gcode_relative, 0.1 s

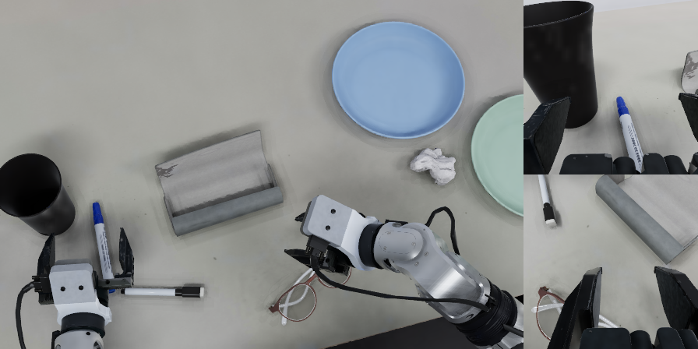R 312 -29 78, 43 66 -62, 85 -52 5, 40. L 368 233 69, 97 -12 -21, -13 -99 -4, 83. Camera 70 70 939, 36 -8 -93, -21 -98 0

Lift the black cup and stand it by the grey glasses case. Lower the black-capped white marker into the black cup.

T1 G91 G1 X-3.1 Y14.7 Z-1.7 A-0.7 B0.9 C2.3 S39.6
T2 G91 G1 X-1.6 Y9.4 Z1.0 A-0.6 B0.1 C1.9 S83.0
